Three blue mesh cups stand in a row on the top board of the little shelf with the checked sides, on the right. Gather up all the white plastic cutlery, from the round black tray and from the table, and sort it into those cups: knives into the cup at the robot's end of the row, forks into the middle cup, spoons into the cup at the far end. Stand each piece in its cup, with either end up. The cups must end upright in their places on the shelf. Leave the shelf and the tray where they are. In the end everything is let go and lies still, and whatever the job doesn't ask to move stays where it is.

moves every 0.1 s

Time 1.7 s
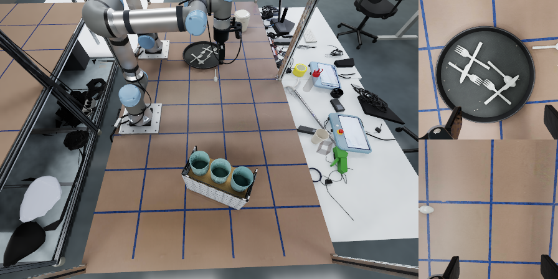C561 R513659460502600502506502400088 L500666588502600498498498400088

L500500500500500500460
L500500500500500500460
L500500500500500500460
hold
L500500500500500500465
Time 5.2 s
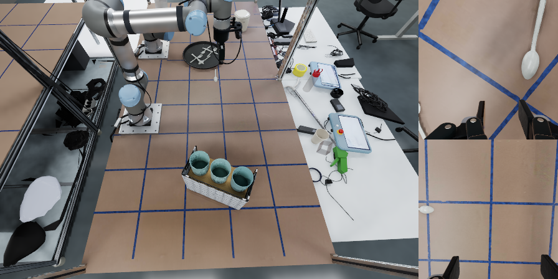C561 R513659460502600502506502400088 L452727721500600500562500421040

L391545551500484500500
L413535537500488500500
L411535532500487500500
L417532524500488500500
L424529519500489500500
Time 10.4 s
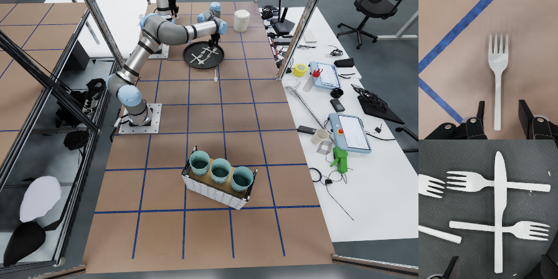C561 R508740602500600500550500586088 L411743735500600500576500435040

hold
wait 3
R504505498500500500460
R507510497499500500460
R510515495500500500460
R513518494
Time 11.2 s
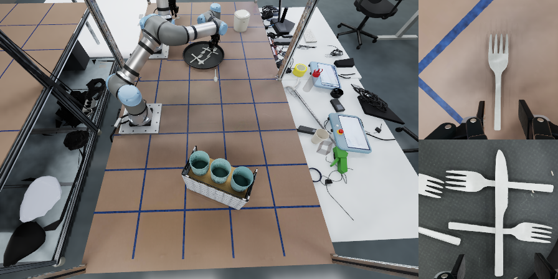C561 R509742602500600500550500587070 L411743735500600500576500435040

R514518493500500500463
R513518493500500500478
R511515494500500500492
R508513496500500500492
R505512497
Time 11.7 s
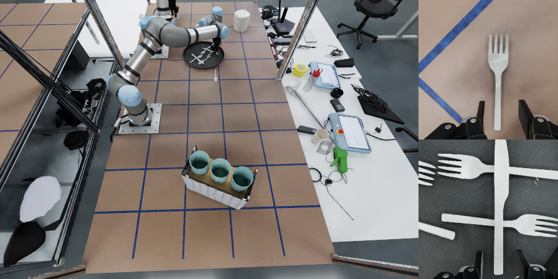C561 R512746600500600500550500587040 L411743735500600500576500435040

R503510498
R502508498
R502505499500501500460
R502503499500501500460
R502502499500501500460
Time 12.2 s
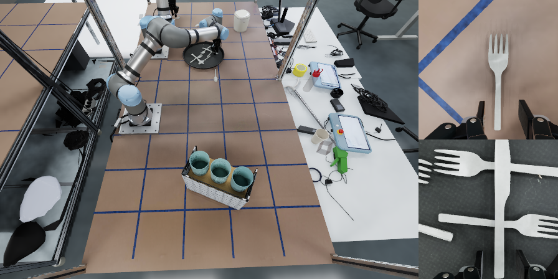C561 R512749600500600500550500587035 L411743735500600500576500435040

R502501499
R502500499500500500471
R502499499500500500486
R501493500500500500489
R500487500500500500489
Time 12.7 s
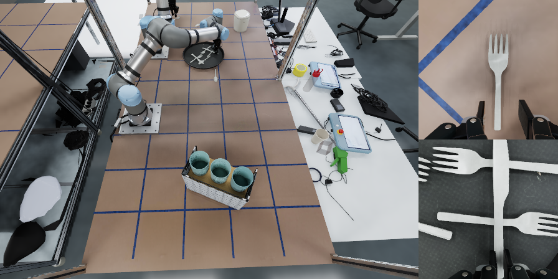C561 R513749600500600500551500586011 L411743735500600500576500435040

R500482500500500500489
R499477500
R500472501
R500473501
R500479501
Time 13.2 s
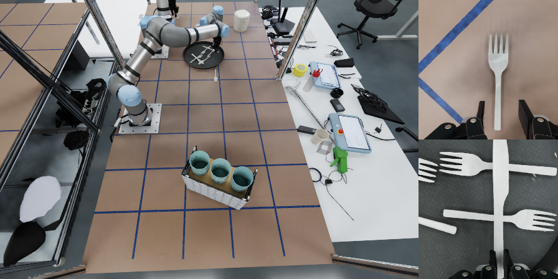C561 R513744600499600500551500586011 L411743735500600500576500435040

R500485501
R499489500
R499492500
R499494500
R499497500
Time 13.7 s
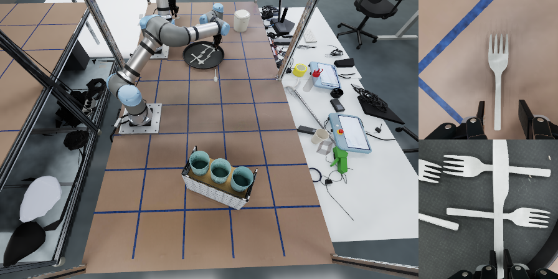C561 R513740600500600500551500586011 L411743735500600500576500435040

hold
hold
R499503500
R500502500
R500502501
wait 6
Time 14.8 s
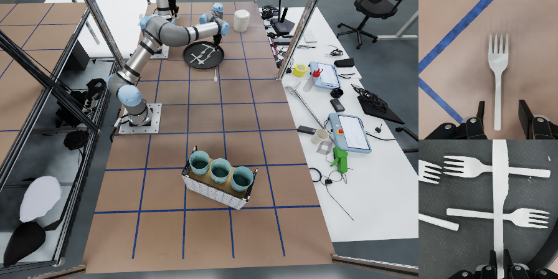C561 R513740600500600500551500586011 L411743735500600500576500435040

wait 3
R507497493499501499490
R527492475499503497490
R557483445497506493490
R592470405495511489490
R582471415496510490490
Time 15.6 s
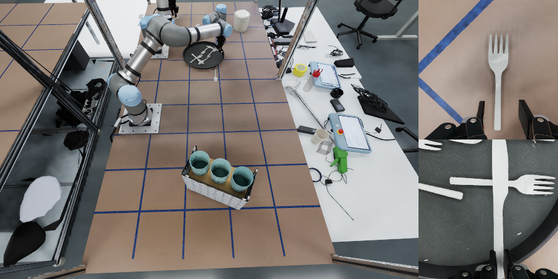C561 R524738590504600498554500584011 L411743735500600500576500435040

R603461378494514487490
R578469404495511490490
R597457360492515487490
R574465388494512490490
R555473413495509492490
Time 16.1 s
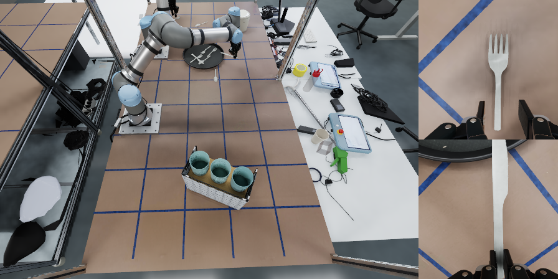C561 R551728557515598491564498576011 L411743735500600500576500435040

R569461368492514489490
R553468393493511492490
R542474412495509493490
R554459356491515490490
R542466383492512492490
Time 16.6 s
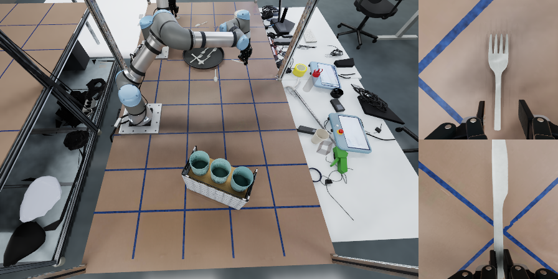C561 R568719525522596482572496569011 L411743735500600500576500435040

R533471403493510493490
R538455343489517490490
R528463373491514492490
R521469394492511494490
R517453335487518492490
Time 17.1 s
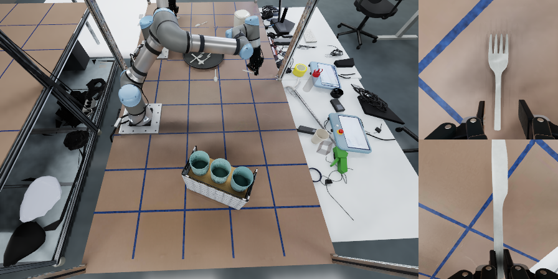C561 R579709488526592470581496559011 L411743735500600500576500435040

R510462367490514493490
R507468390491512495490
R494451333486519493490
R491460366489515494490
R491467390491512495490
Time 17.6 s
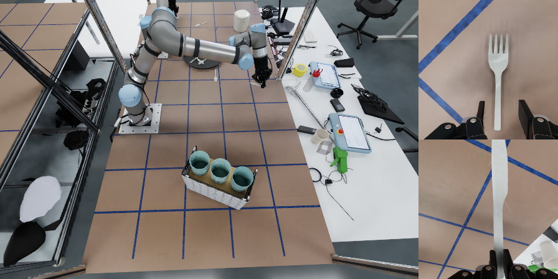C561 R581698447526586456589496546011 L411743735500600500576500435040

R470451337486519494490
R473460370488516496490
R476467394490513497490
R448451347485520496490
R455461379488516497490
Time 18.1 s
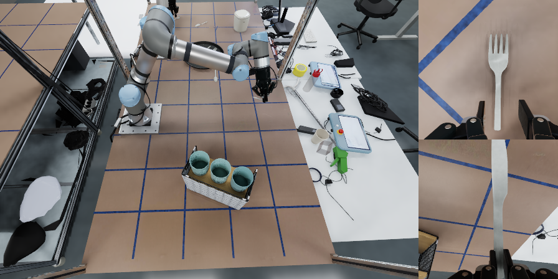C561 R574687409522579442595497531011 L411743735500600500576500435040

R461468402490514498490
R430453363485521498490
R441462392488517498490
R451469413491513499490
R417456382486520499490
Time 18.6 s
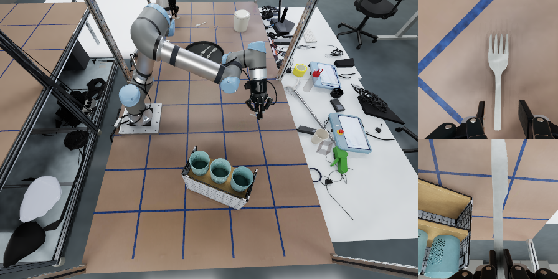C561 R559676374512570430599498515011 L411743735500600500576500435040

R432465408489516500490
R390450374484524501490
R410459402487519501490
R429469428490515501490
R403461417488519502490
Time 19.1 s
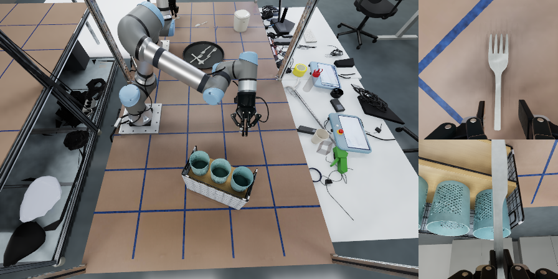C561 R535664343497560420600499496011 L411743735500600500576500435040

R424470439491515501490
R391460423487521502490
R413469442490517502490
R393464439488520503490
R387463444488521504490
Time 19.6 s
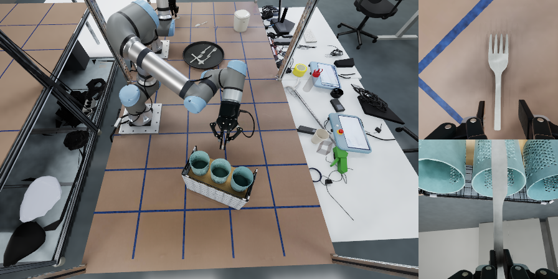C561 R508655323481551416597499478011 L411743735500600500576500435040

R408471457491517503490
R414473465492516503490
R434480476494512502490
R453485484496509502490
R470490491497505501490
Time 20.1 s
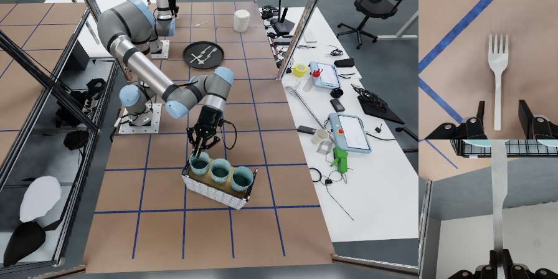C561 R485648312467544416593500463011 L411743735500600500576500435040

R483494495498503501490
R491496498
R495498499
R496498500
R497498500
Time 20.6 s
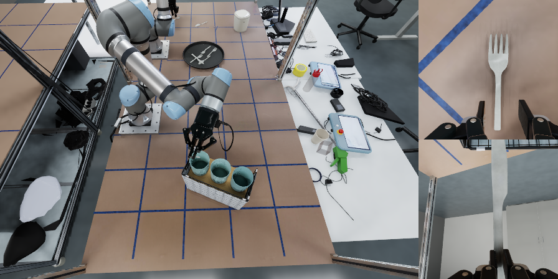C561 R482647311465542416592500462011 L411743735500600500576500435040

R498499500
hold
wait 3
R503507500
R507524501497500501490
R511548504495500502490
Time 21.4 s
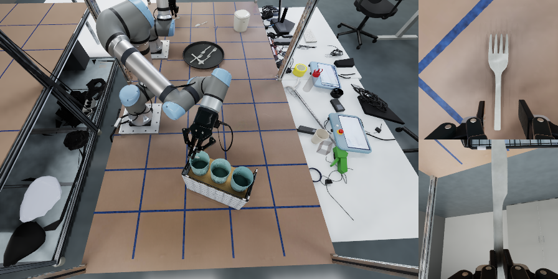C561 R482648311465541416592499461011 L411743735500600500576500435040

R513570509492500504490
R510584516490500505490
R506584520490500505490
R502570520491500504490
R500549516494500503490
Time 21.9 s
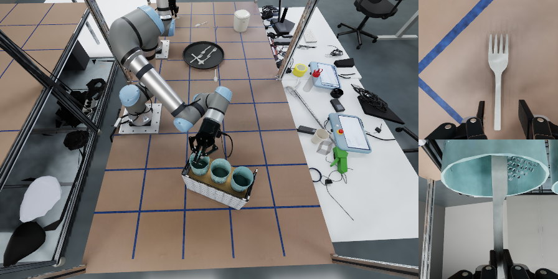C561 R484669315463532413592499461011 L411743735500600500576500435040

R499530511496500502490
R500517506
R500509504
R501505502
R501503501
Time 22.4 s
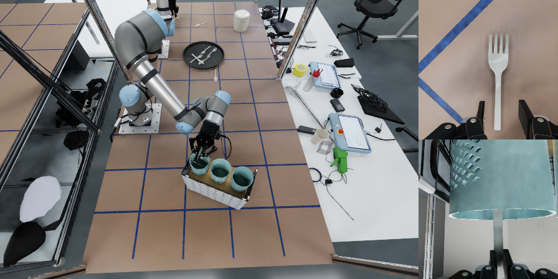C561 R484675317463529412592499461011 L411743735500600500576500435040

R501502501
hold
hold
hold
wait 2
R500499499500500500529
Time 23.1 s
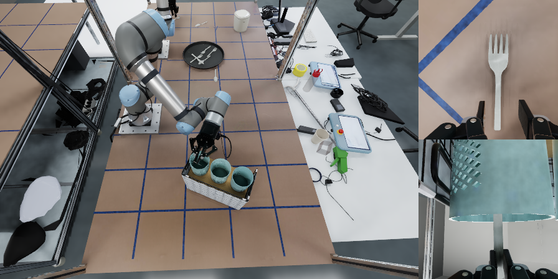C561 R484675317463529412592500461011 L411743735500600500576500435040

R500499499500500500529
R501494502507497501529
R502490504515495503529
R503485507521492505522
R503481509526491506507
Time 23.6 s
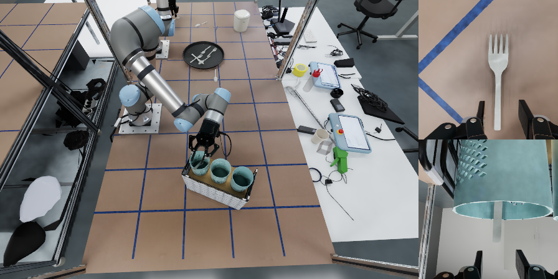C561 R485674318465537414593506465040 L411743735500600500576500435040

R503480510528490507500
R503479511529490507500
R503479512530490507500
R503478512530490507500
R502483509523492505500
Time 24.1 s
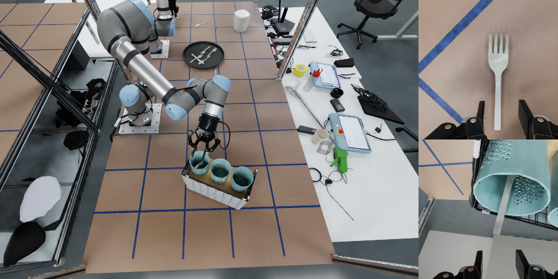C561 R486668321470559425595522479040 L411743735500600500576500435040

R500487507516495503500
R500492504509497502500
R499495502504499501500
R499497501
R499498500
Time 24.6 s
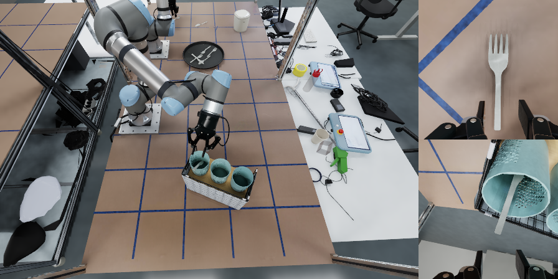C561 R486666323471566430595527485040 L411743735500600500576500435040

hold
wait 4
R503501501500499500500
R510504506502496501500
R522508515504491503500
R537514526507485506500
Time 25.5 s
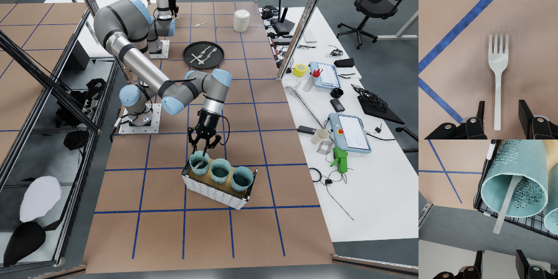C561 R488666324472566430595527488040 L411743735500600500576500435040

R553520539509478508500
R567525553511472511500
R579531569513465514500
R589536586515459517500
R571529572512467514500
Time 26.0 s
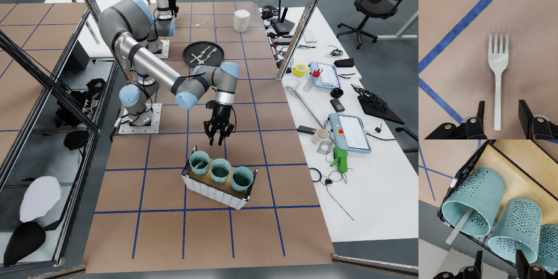C561 R508673340485571432590538520040 L411743735500600500576500435040

R575533586513462516500
R578537602513458517500
R562531585510465514500
R568536606511458517500
R569540626512452519500
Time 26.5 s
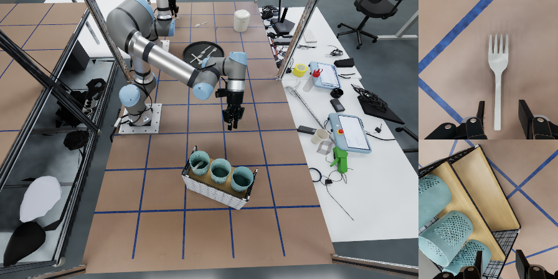C561 R528682367499578437568546556040 L411743735500600500576500435040

R555533605510461516500
R556539629510454519500
R539530598507465514500
R540536624508457517500
R528528596506467513500
